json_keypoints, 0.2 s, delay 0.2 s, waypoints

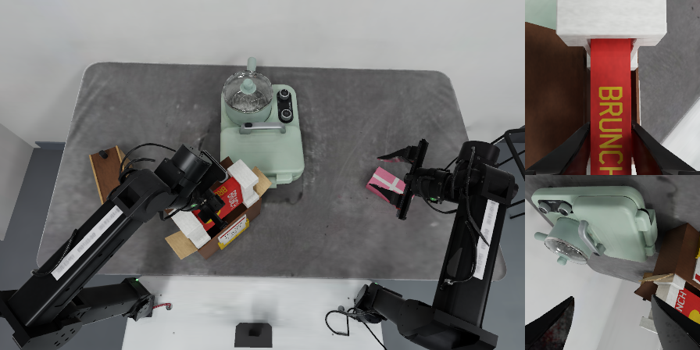R 289 -271 300, 46 64 -62, -89 28 -36, 58. L 224 99 261, 24 -34 -91, -74 -67 5, 26. Camera 4 11 941, 39 -3 -92, 2 -100 4
{"right": {"points": [234.0, -347.8, 374.2, 323.1, -282.2, 313.6, 254.2, -260.6, 285.4]}, "left": {"points": [195.3, 139.8, 370.5, 207.5, 83.8, 262.6, 241.4, 114.6, 260.1]}}

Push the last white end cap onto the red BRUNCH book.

{"right": {"points": [234.2, -348.2, 374.2, 323.1, -282.0, 314.2, 254.4, -260.9, 285.5]}, "left": {"points": [188.0, 136.4, 367.0, 213.7, 94.1, 257.3, 228.3, 107.7, 257.3]}}
